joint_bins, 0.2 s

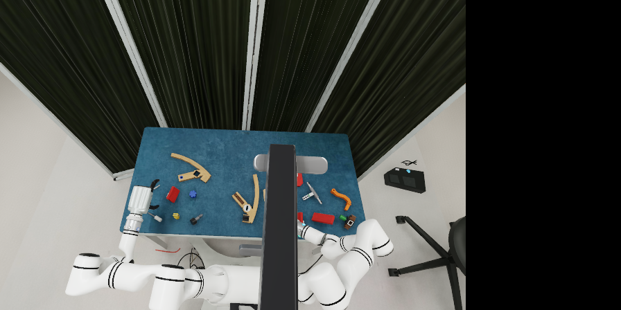R joints 38 -81 -5 -91 -103 47 -44, 311 -150 27, 25 -8 -97, 29 96 0, 54, tips -9 65 134, -8 139 141, -15 90 84, -33 89 79, -52 94 76. L joints -5 -67 -4 -89 91 86 4, 354 392 214, 55 -33 -77, 81 0 58, 103, tips -8 34 134, -9 153 143, 6 84 87, 23 85 82, 42 91 79. Camera -11 51 1268, 48 1 -88, 4 -100 1

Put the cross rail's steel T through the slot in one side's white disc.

128 124 127 134 126 129 131 129 128 128 128 128 128 128 128 128 128 128 128 128 128 128 128 128 128 128 128 128 128 128 255 128 128 128 128 128 128 128 128 128 128 128 128 128 128 128
